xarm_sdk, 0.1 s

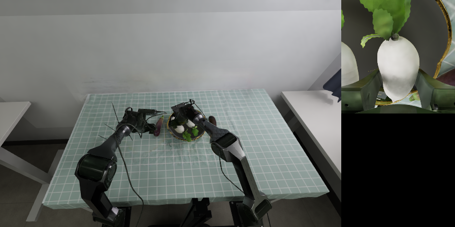R 480 -9 49, 29 17 -94, -46 89 2, 52. L 391 173 124, 32 -10 -94, 15 99 -5, 69. Camera -99 53 855, 64 -2 -77, -4 -100 0
right.set_servo_cartesian([479.6, -8.6, 49.0, 178.8, 19.5, -152.8])
right.set_gripper_position(439)
left.set_servo_cartesian([391.4, 173.4, 124.0, -177.1, 19.5, 172.1])
left.set_gripper_position(586)

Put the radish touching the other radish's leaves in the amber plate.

right.set_servo_cartesian([485.1, -11.6, 50.8, 179.1, 20.2, -153.1])
right.set_gripper_position(92)
left.set_servo_cartesian([391.6, 173.3, 124.0, -177.1, 19.5, 172.1])
left.set_gripper_position(592)
